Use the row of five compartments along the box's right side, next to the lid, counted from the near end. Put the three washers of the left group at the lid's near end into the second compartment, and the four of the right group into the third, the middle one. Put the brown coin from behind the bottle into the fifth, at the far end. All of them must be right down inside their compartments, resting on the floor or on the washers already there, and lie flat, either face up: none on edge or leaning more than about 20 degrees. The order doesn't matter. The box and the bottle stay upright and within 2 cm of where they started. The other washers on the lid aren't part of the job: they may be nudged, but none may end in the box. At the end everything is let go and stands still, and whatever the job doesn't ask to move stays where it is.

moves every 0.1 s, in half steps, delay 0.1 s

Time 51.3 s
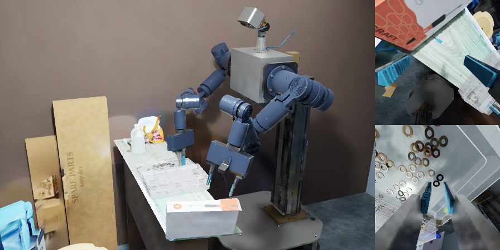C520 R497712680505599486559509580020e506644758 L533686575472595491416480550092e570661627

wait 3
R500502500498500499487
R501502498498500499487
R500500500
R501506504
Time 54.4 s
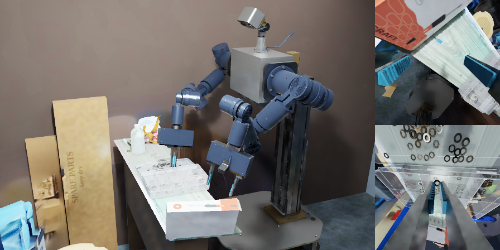C520 R487699653492592462594520527008e508636750 L533686575472595491416480550092e570661627

hold
R499506497
R498514493
R499520491
R499524491
R500524489
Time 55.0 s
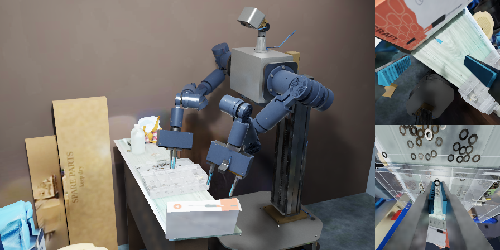C520 R485703651491592462594521527008e510636748 L533686575472595491416480550092e570661627

R500522489
R500524489
R500526489
R500524489
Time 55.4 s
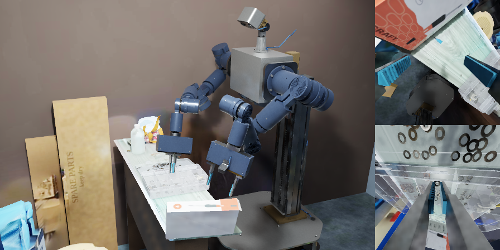C520 R485708649491592462594521527008e513635745 L533686575472595491416480550092e570661627

R500522489
R500512494498500499506
R503502499498500499505
hold
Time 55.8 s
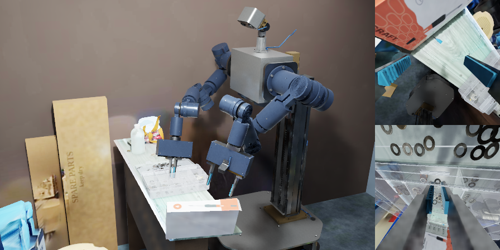C520 R485711648491592461594520527014e516635743 L533686575472595491416480550092e570661627

hold
hold
hold
R501494503
R501486504
